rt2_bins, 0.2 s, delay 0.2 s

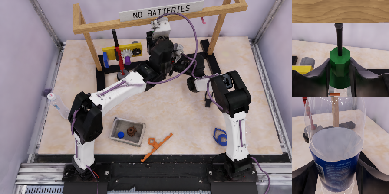R 470 4 151, 28 96 10, 96 -28 0, 56. L 470 9 332, 99 16 -2, 16 -99 0, 28. Camera -157 16 960, 49 4 -87, 1 -100 -4

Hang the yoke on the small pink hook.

0 128 128 128 128 128 128 0 128 128 128 128 128 128 96
